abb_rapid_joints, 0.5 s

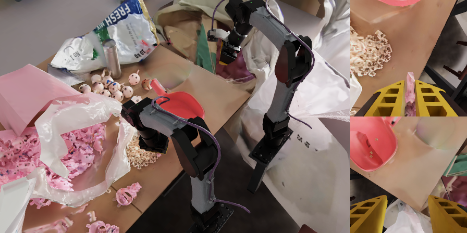R joints -23 93 94 -81 -22 -51, 316 -286 234, 30 28 -91, 51 -85 -9, 54. L joints -9 99 75 -71 13 57, 276 133 110, -14 -21 -97, -90 -39 21, 9. Camera -165 580 1137, 39 -46 -80, -77 -64 0
T_ROB_R: MoveAbsJ [-23.1,92.9,93.9,-80.7,-21.9,-51.4], vmax, fine, tool0;
T_ROB_R: g_MoveTo 54.4;
T_ROB_L: MoveAbsJ [-9.0,99.2,74.7,-71.4,13.2,57.3], vmax, fine, tool0;
T_ROB_L: g_MoveTo 9.0;

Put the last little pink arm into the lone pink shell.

T_ROB_L: MoveAbsJ [13.0,89.9,63.1,-55.3,10.1,40.8], vmax, fine, tool0;
T_ROB_L: g_MoveTo 0.0;
